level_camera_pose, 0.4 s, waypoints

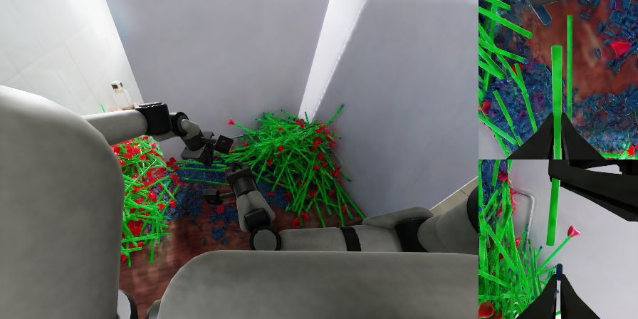R -9 428 399, -25 13 96, -28 -96 6, 3. L -94 451 424, 28 96 5, -30 14 -95, 5. Base. Camera 594, 0 72 70, 100 0 0
R498607350475513596472404506003 L476613356528596505470514405005 B500500500

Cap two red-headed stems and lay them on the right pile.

R498608349475514596472404507000 L476613356528596505470514405000
